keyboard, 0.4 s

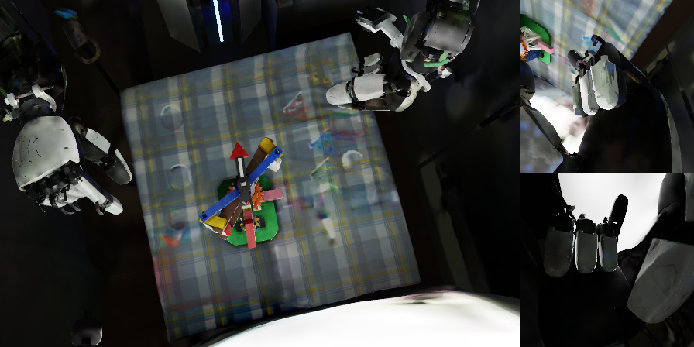R -208 814 136, 92 31 -23, -1 61 79, 43, tips 38 110 73, 40 42 79, 22 77 8, 37 76 -6, 51 75 -20. L 139 943 321, -72 39 -58, 37 91 16, 43, tips 44 -104 69, 42 -35 71, 27 -70 9, 41 -69 -5, 55 -66 -17. Camera 1104, 0 98 20, 100 0 0

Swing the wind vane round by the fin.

R> z6 L> z6
